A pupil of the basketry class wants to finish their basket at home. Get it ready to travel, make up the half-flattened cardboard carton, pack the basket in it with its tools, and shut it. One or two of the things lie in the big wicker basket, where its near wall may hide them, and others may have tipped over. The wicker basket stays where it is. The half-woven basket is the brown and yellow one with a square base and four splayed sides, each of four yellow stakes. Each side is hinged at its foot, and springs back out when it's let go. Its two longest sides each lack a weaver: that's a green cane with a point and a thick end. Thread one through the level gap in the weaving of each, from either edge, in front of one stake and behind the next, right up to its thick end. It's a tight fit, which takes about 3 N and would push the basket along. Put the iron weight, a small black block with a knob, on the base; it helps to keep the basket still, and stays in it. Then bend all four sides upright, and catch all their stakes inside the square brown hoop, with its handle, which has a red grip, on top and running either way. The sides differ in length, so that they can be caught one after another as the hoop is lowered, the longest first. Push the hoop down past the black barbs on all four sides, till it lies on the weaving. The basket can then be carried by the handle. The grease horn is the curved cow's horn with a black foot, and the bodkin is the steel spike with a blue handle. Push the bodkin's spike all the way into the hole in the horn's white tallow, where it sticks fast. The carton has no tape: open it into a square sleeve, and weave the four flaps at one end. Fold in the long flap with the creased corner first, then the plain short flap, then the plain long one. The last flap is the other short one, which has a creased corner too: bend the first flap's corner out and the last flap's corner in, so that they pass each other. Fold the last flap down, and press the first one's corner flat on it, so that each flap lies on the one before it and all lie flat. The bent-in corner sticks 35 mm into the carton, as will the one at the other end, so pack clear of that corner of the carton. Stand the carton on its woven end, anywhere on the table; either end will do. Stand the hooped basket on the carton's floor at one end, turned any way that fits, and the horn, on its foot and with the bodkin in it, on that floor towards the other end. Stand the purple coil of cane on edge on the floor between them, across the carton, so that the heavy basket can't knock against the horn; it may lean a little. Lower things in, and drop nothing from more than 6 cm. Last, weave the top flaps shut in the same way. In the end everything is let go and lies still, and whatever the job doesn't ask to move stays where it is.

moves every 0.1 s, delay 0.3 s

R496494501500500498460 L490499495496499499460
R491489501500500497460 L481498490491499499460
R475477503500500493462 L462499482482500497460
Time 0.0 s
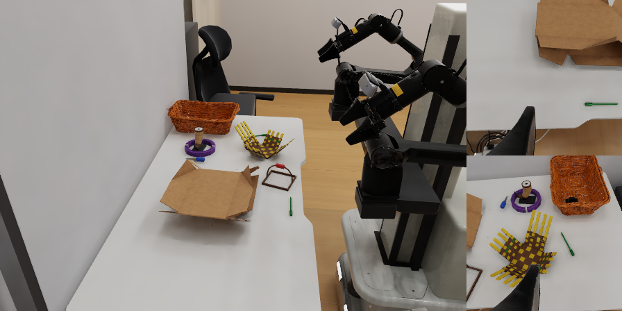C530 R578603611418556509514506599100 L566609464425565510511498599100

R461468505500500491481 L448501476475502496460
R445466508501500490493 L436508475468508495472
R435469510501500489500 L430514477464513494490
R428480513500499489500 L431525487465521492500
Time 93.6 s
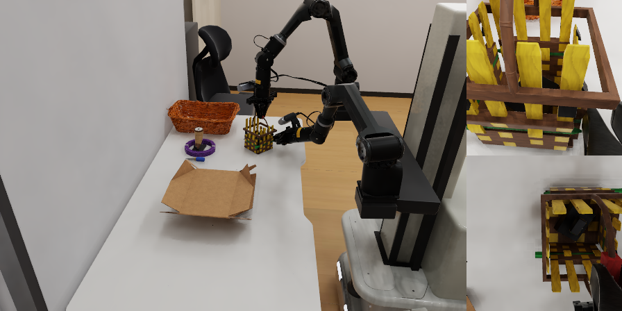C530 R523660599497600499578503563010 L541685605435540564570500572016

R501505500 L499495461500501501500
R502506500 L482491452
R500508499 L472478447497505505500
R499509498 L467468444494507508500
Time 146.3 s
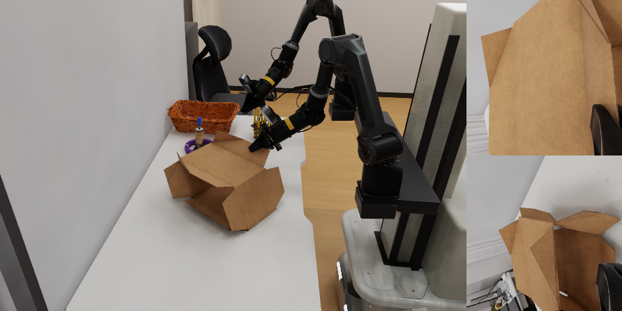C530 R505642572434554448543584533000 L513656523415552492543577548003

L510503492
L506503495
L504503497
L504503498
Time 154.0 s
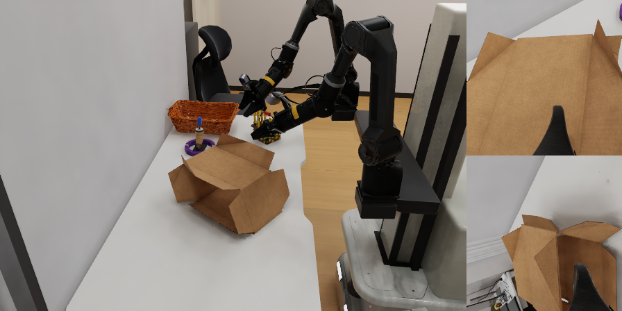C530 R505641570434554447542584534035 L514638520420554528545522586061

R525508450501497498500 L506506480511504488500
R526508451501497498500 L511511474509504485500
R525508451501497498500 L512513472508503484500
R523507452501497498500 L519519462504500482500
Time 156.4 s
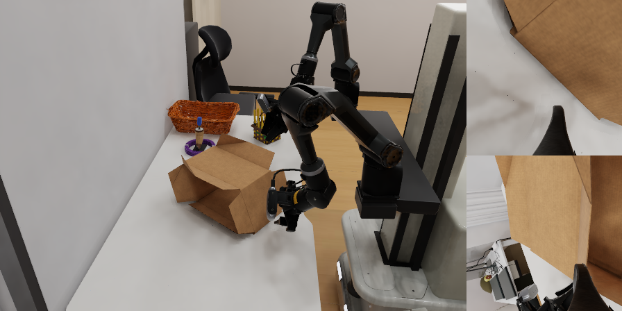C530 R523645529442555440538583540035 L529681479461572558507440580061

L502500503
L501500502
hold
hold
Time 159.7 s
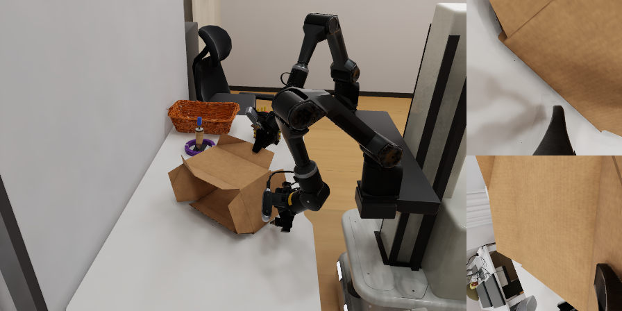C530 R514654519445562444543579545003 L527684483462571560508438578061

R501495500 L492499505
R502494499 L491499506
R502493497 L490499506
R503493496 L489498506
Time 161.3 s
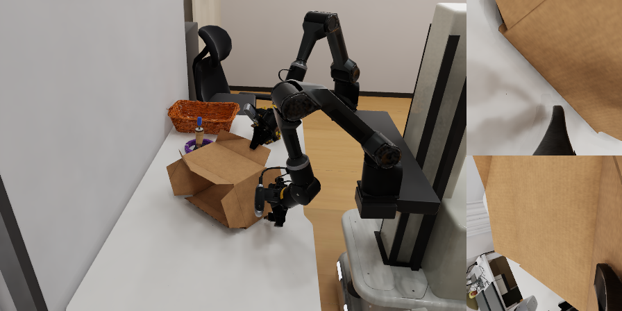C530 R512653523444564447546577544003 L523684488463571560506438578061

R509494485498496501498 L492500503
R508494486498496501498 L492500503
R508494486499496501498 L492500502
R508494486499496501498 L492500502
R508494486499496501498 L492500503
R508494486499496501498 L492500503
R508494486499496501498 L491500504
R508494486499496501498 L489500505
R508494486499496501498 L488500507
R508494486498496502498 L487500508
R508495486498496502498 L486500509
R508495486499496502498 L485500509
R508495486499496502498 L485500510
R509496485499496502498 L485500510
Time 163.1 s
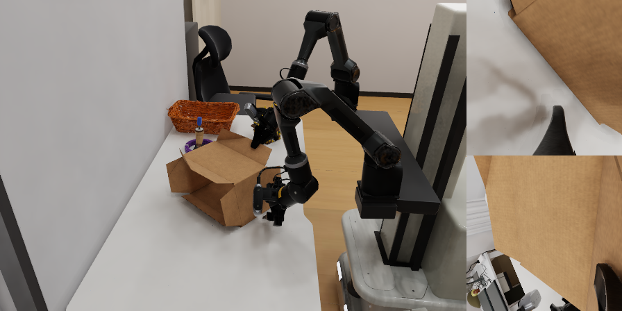C530 R513651520445563445545578544003 L521685489464572559505438579061

R493502507 L497498499
R493502507 L497498499
R494502507 L497498500
R495502505 L498498500
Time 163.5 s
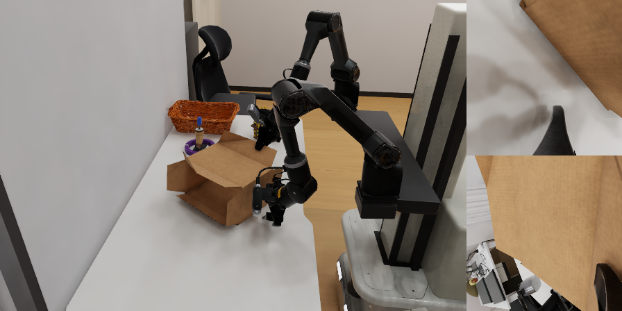C530 R516651518447563443543578546003 L521685489464572559504438579061

R494502506 L503493495500499501475
R494503506 L509488491500499500475
R494504506 L512484479496501501487
R494505507 L516483470492502502500
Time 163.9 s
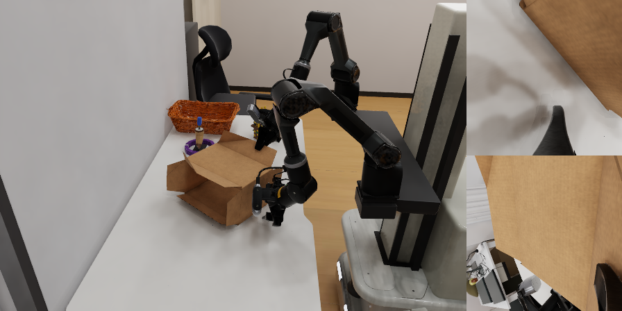C530 R515651518447562443543578546003 L521685489463572559504438578049

R494504506 L496495455480504504500
R495504506 L476507445469505505500
R496504506 L460507438462504504500
R497504506 L451501434461502504500
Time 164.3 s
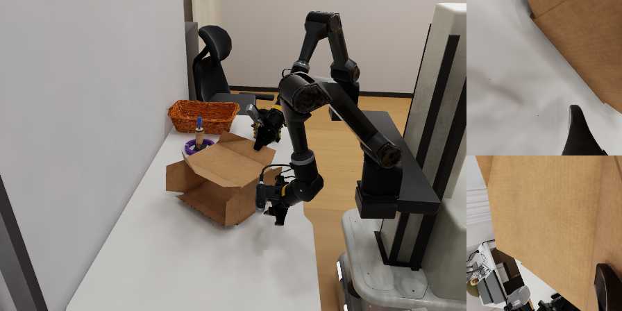C530 R515651518447562443543578545003 L522679480460574553506444583037

R497504506 L451487436463500502500
R497504506 L453477439465498500500
R497504506 L457462448469497496500
R498504505 L461451457474496494500
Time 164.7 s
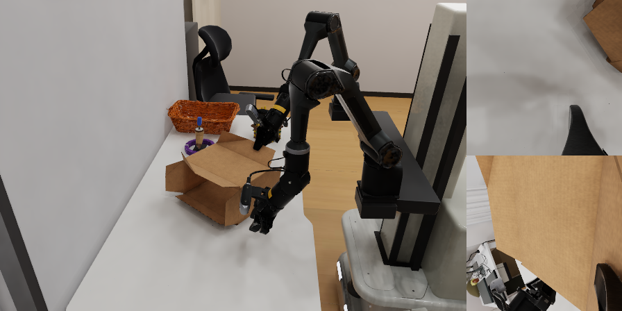C530 R514651518447562443543578545003 L506681460456587522513483598037

R500504504 L476454473481496493500
R501503503 L489462495492500492500
R502503502 L499476509501503492500
R501503502 L497464525506507491500
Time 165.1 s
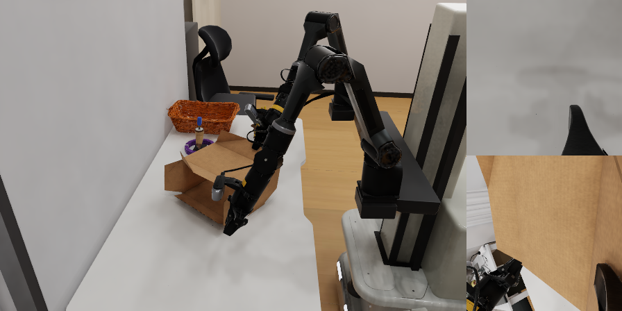C530 R513651519446562443543579545003 L490667445456589491511515598037

R501503502 L489455543512514490500
R502503502 L482449556516520490500
R501503502 L480464567522527490500
R501503501 L481480574525531489500
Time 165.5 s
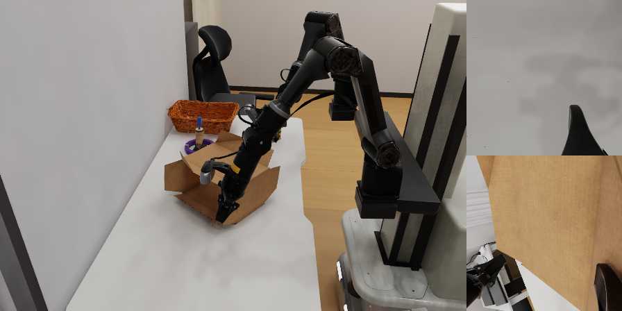C530 R513651519446562443543579545003 L487656449463593495517512598037

R501502501 L481497575528534493500
R501502501 L482505574529534496500
R501502501 L481502569530532504500
L479495565531530511500
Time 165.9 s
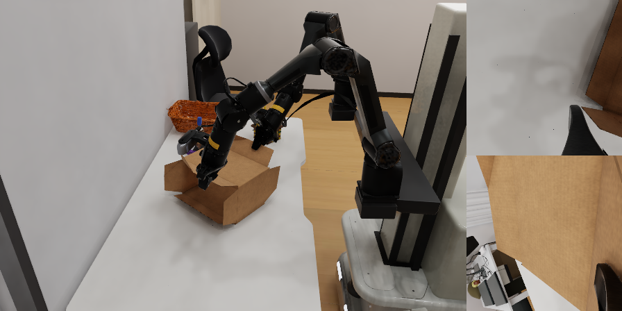C530 R513651519446562443543579545003 L477646469474592528546487588037

L478486558530527517500
L477481552529524520500
L483481539523518517500
L490483529518513514500
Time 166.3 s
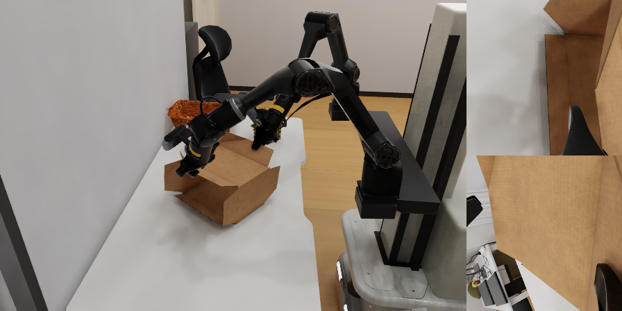C530 R513651519446562443543579545003 L469648487480576562573469561037

L497487519512508508500
L502491513507505503500
L504493509505504501500
L505494508504503500500
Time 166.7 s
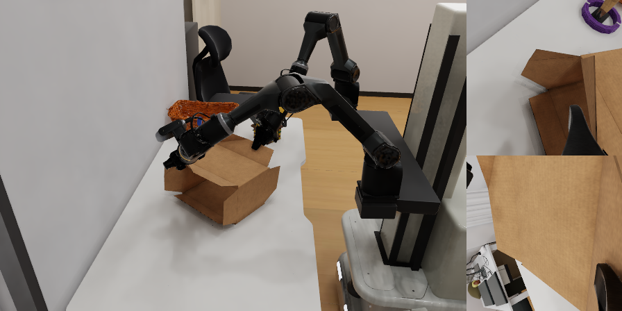C530 R513651519446562443543579545003 L463645496478559578585473545037

L505494508504503500500
L505494508504503499500
L504495507503503499500
L503497504
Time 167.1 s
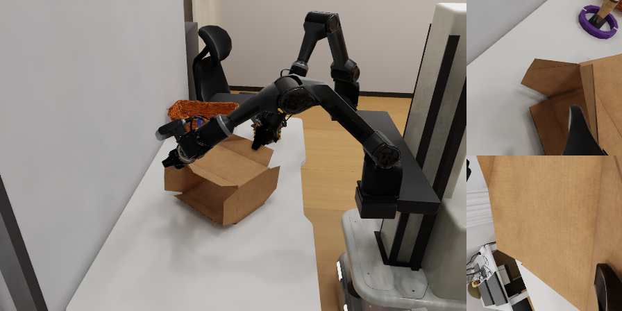C530 R513651519446562443542579545003 L462645496478558579586473544037

L501498502
hold
hold
hold
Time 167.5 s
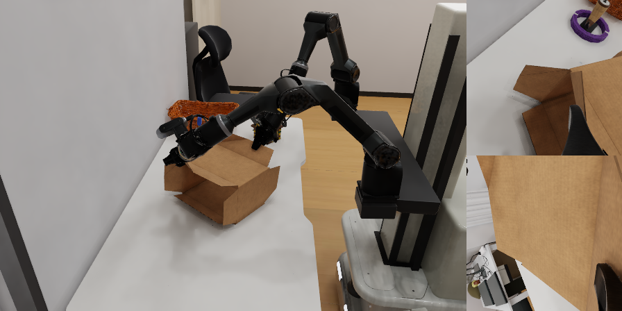C530 R513651519446562443542579545003 L464643498481556581587471541037

hold
R500502500 L495505506
R500504500 L490510512
R499504502 L487516520499499500500
R497504503 L485520525
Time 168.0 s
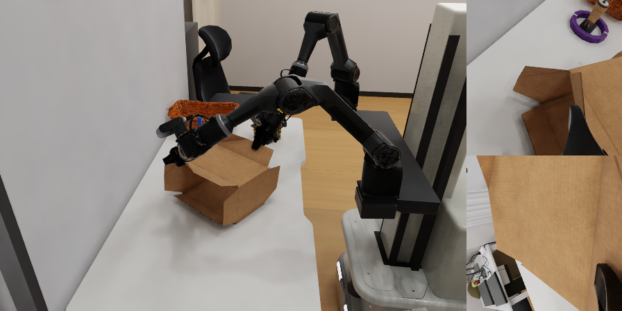C530 R513651519445562443542579545003 L463643498481556581587472540037

R496504505 L486519523
R495504506 L488516519
R496504505 L492509510
R498504503 L494504502
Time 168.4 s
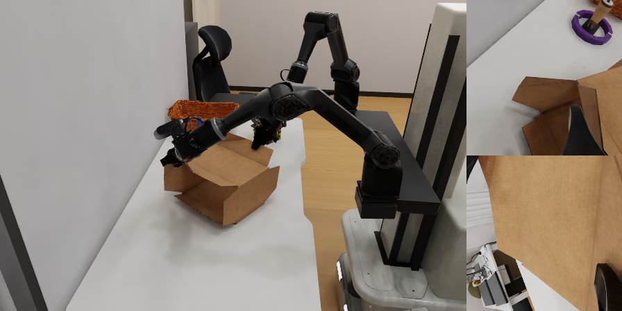C530 R513651519445561443542579544003 L460649506482556581587471539037

R499504502 L495501498
R500504501 L495500497
R500504501 L495500497
R500504501 L496500497
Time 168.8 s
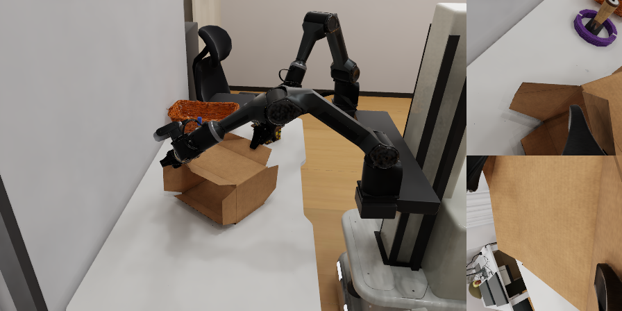C530 R512651520445561443542579544003 L459652509482556581587471539037

R500504501 L497500498
R500504501 L498500498
R500504501
R500504501
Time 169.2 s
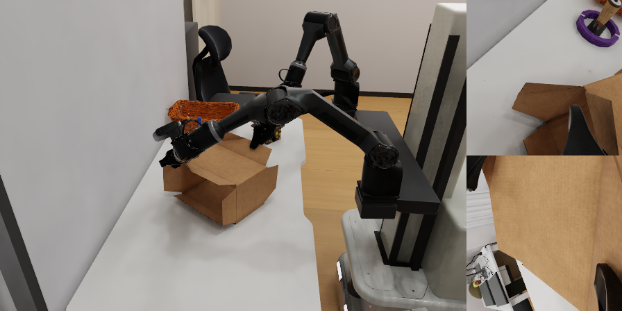C530 R512651520445561443542579544003 L458652509481556580587472541037

R500504501
R500504501
R500504501
R500504501
R500504501500500499518 L500500500500500500463
R501504501500500499518 L500500500500500500463
R500501499499501499511 L500500500500500500479
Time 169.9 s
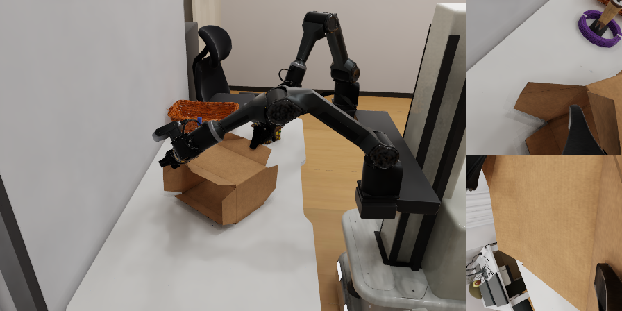C530 R512651520445561443542579544003 L458652509480557580587472541037

R496485491495501502500
R495481489494501504500
R495482489494501503500
R497478492495501503500
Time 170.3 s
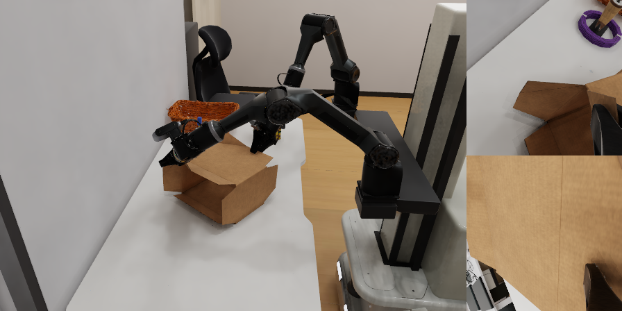C530 R513658524448567447545574549019 L458652509480556580587472541003

R499476495495501503500
R507471503496500503500
R514469510497500502500
R512463511496501503500
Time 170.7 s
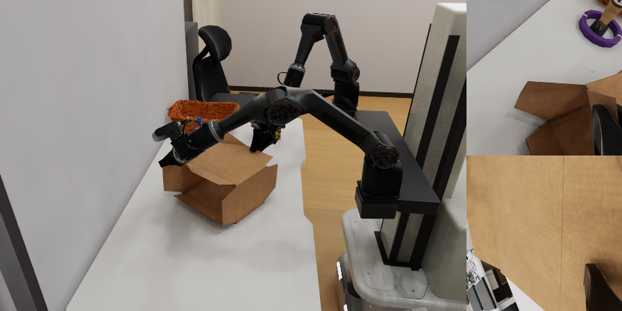C530 R513655524447565446545576547019 L458652508480557580587472542003

R507458508495503505500
R492462496493505506500
R480468485493507508500
R479482482495505506500
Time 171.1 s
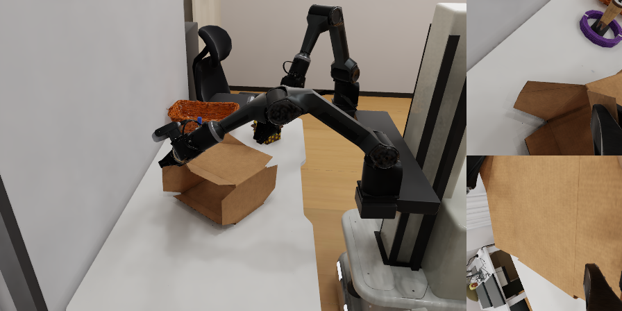C530 R516644527444561444543579544019 L458652508480557580586472542003

R482494483497502504500
R491501489
R496502494
R498499496
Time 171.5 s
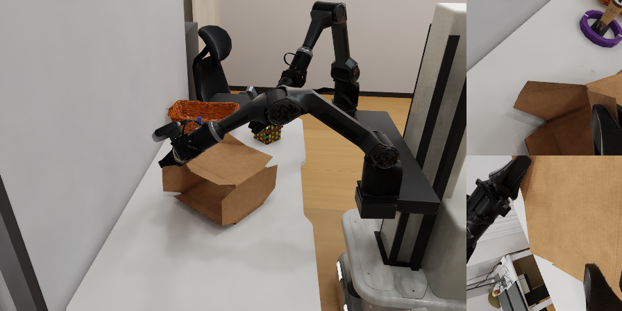C530 R510637524437555445541584536019 L458652508480557580586472542003

R499498496
R499498496
R499498496
R499498497
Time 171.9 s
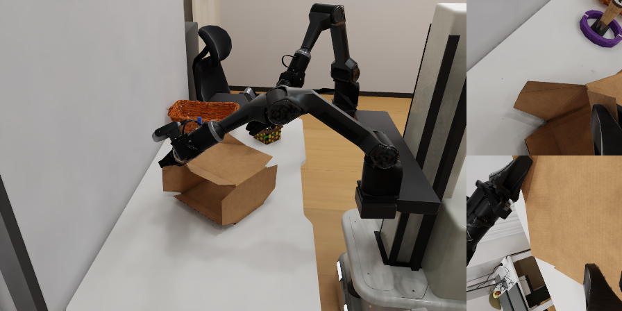C530 R509638523437555445542584536019 L458652508480557580587472542003

R500498497
R500499498
R500499498
hold
hold
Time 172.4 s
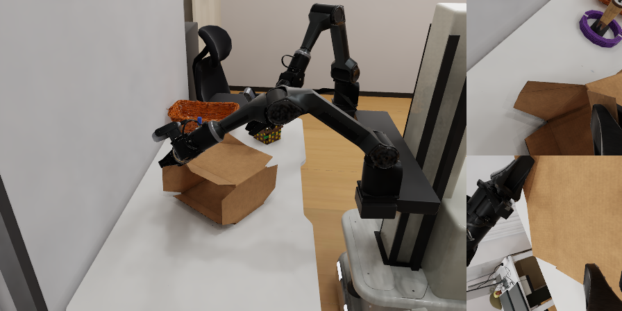C530 R509638522437554445541584536019 L458652509480557580587472541003

hold
hold
R502507502500500500480
R504513504500500500480
R509528510500500500494
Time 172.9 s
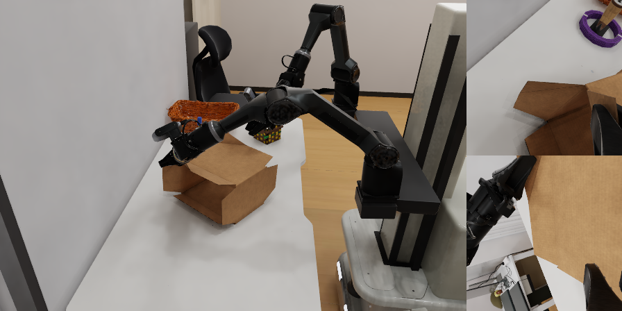C530 R509637522437554444541584536019 L458652509480557580587472541003

R513541514
R512544514
R508539511
R504528507
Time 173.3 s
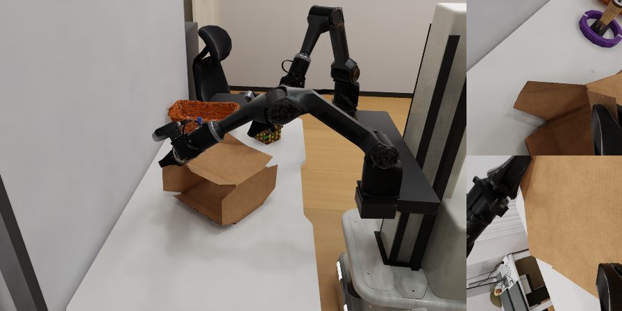C530 R511644523437553444539585536000 L458652509480557580587472541003

R501520506
R499520505
R498523505
R495528502
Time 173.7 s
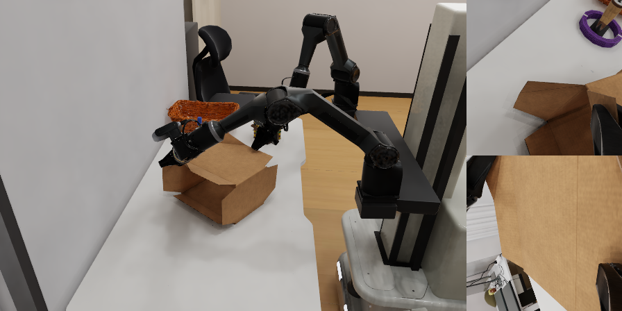C530 R513655525437553443539585536000 L458652509480557580587472541003

R491530499501501497500
R489527497501501497500
R488523496
R488518496
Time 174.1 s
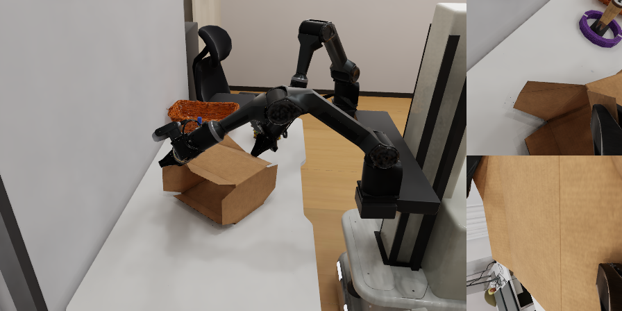C530 R512662523437552443538585536000 L458652509480557580587472541003

R489515497501502498500
R489512496502502498500
R488510496502502497500
R492508499502502497500
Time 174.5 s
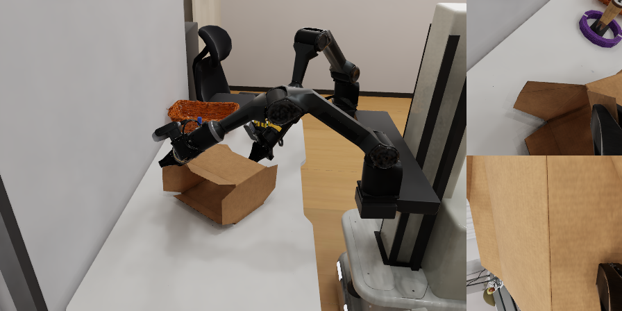C530 R509666520437552442537586536000 L458652509480557580587472541003

R495506502501502498500
R504507505
R511508507501501498500
R528512510501499498500
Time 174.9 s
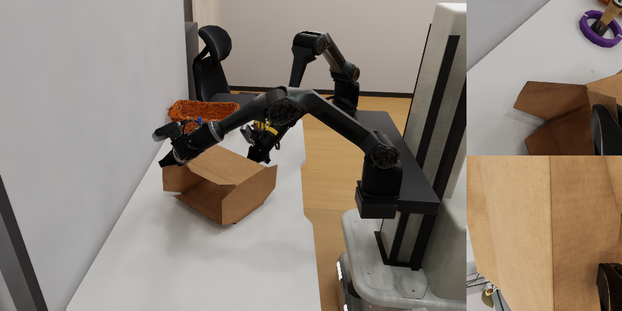C530 R506668518438553442538585536000 L458652509480557580587472541003

R546516511501497498500
R559514507500495499500
R565511503500495499500
R562508500500495500500
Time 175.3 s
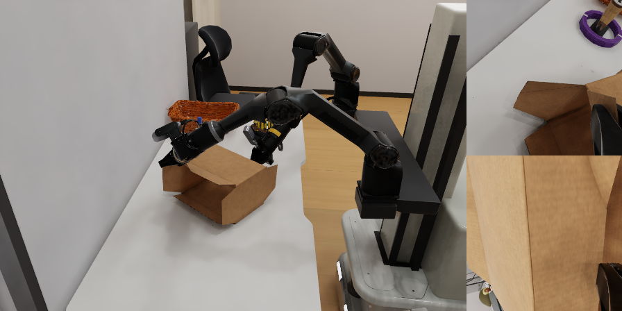C530 R514672520440554441539584538000 L458652509480557580587472541003

R557506499500496500500
R540503500
R525501500501500499500
R509503495501500499500
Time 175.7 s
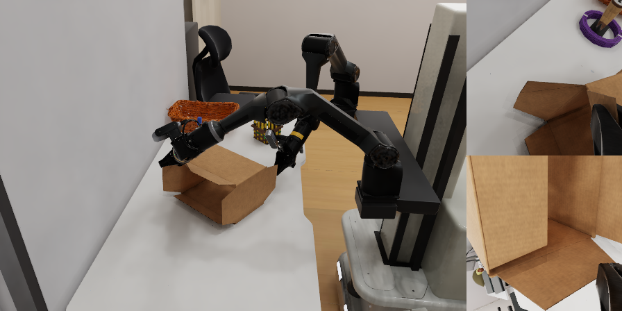C530 R536674518445554436535584540000 L458652509480557580587472541003

R499505490
R492508482501499499500
R489513477
R489515479503498499500
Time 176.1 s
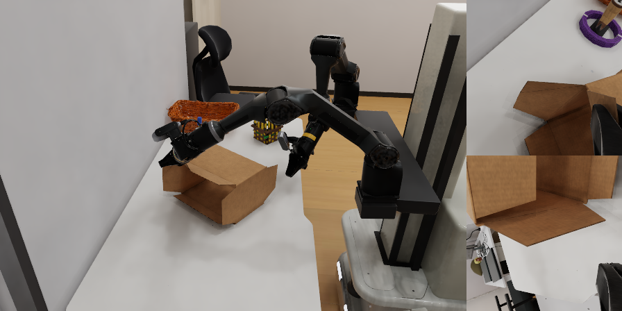C530 R541674514446552434533585540000 L458652509480557580587472541003

R491514483503498499500
R495511492503499498500
R498508499503500498500
R499506504503500498500
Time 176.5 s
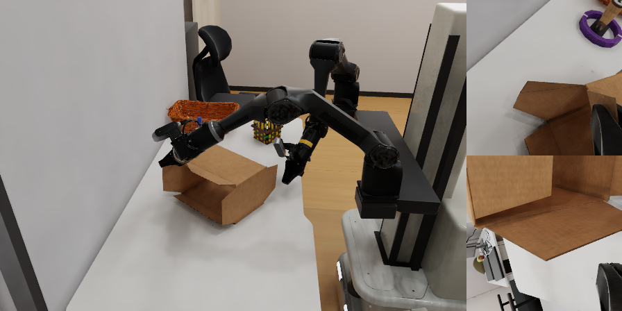C530 R537676506447552433532586541000 L458652509480557580587472541003

R499505505
R499505505
R500505504
R499503504
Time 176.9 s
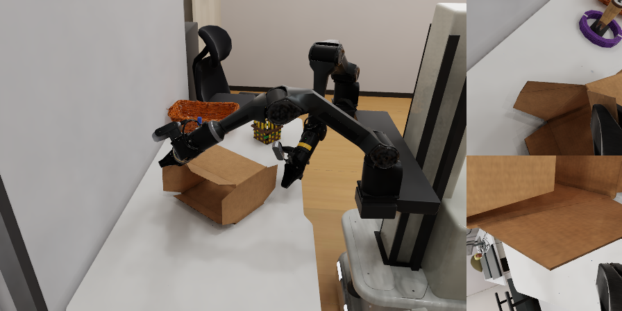C530 R537677505448552432532585541000 L458652509480557580587472541003

R499502503
R499501502
hold
hold
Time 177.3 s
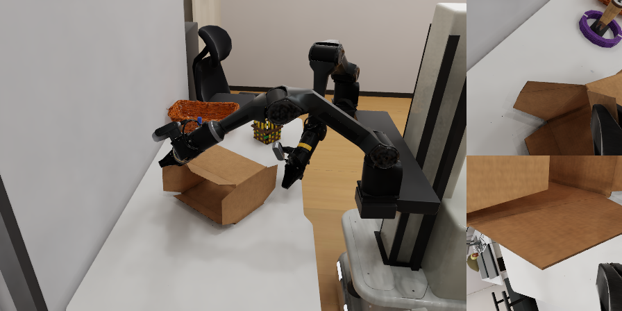C530 R538678505449554433533584543000 L458652509480557580587472541003

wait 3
R494499504
R488498508
R481498513
R478497516
R479497515
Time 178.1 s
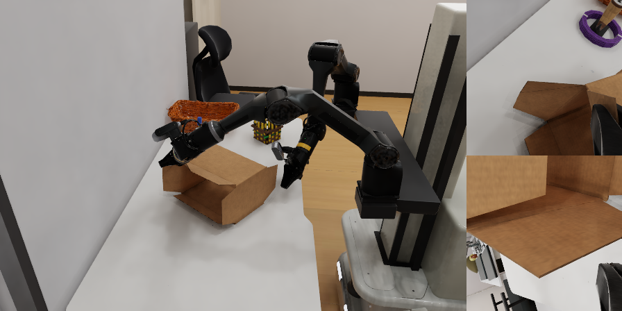C530 R536679506449555434533584543000 L458652509480557580587472541003

R481497513
R482497509
R482497506
R476496500
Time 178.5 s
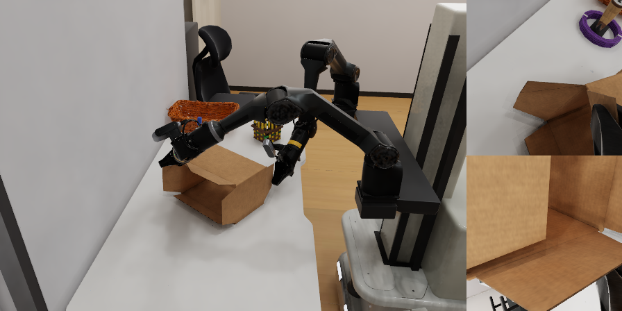C530 R529679512449555434533584544000 L458652509480557580587472541003

R470495496
R469495492498501501500
R472496489
R477496488
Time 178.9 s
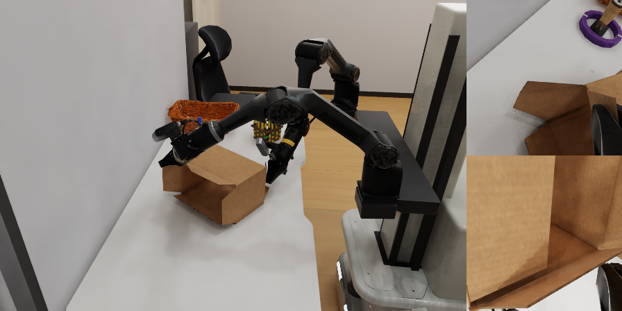C530 R522679513449556434533583544000 L458652509480557580587472541003

R480496489
R486497493
R491497496
R494497500501499502500
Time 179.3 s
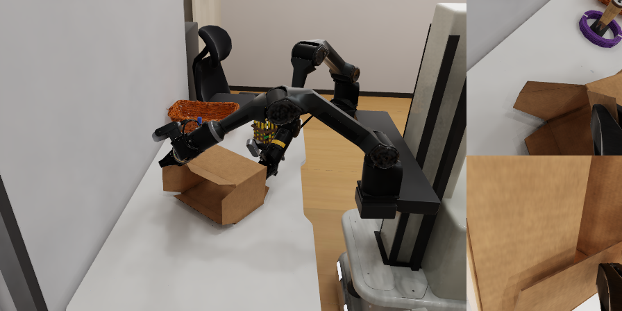C530 R515679510449555434533583544000 L458652509480557580587472541003

R495496503503497504500
R498498511510490508500
R500498518517485512500
R503500524522480515500
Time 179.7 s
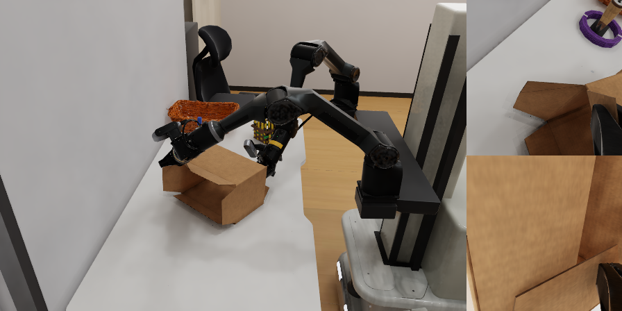C530 R514679511450557435532582547000 L458652509480557580587472541003

R504503528525478516500
R504505529527477516500
R502507530527477516500
R501508530528476516500
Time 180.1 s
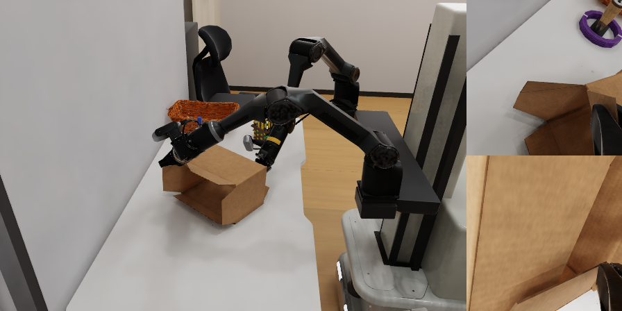C530 R515680518454564438510573568000 L458652509480557580587472541003

R500510530528476516500
R498511529527476516500
R496513528527477516500
R494513527526479516500
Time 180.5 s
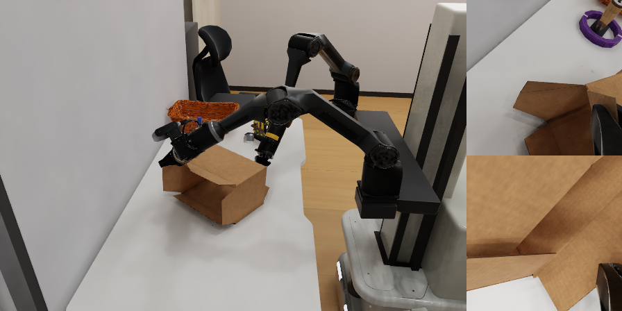C530 R516684527458574448477547585000 L458652509480557580587472541003

R494515525525481515500
R497513520519486511500
R499512516514490507500
R496508504507495503500
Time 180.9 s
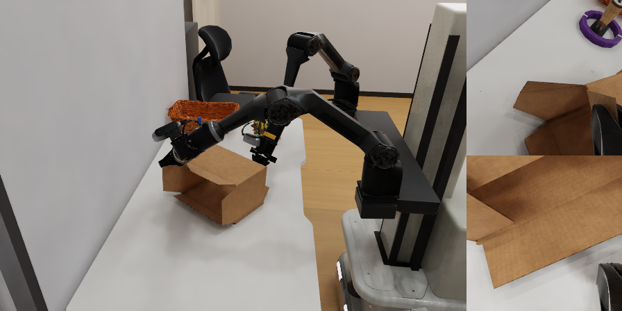C530 R515688536456580459448514584000 L458652509480557580587472541003

R492504495503498501500
R487502488
R485500484
R486496483496501505500
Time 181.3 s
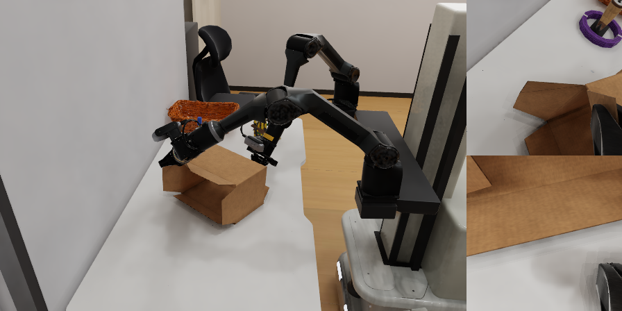C530 R514691538455582464439501579000 L458652509480557580587472541003

R488493483492501509500
R488486481490501512500
R488480479489501513500
R486478475487500515500
